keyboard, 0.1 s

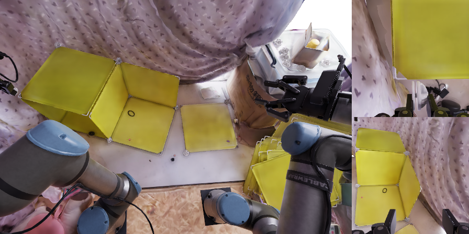R 291 442 296, -67 50 55, 49 -25 83, 61. L -661 650 402, 1 100 5, 96 0 -26, 20. Camera 1098, 5 91 42, 100 -5 0

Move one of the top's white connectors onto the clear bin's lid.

L> d9 r7 s3 x20
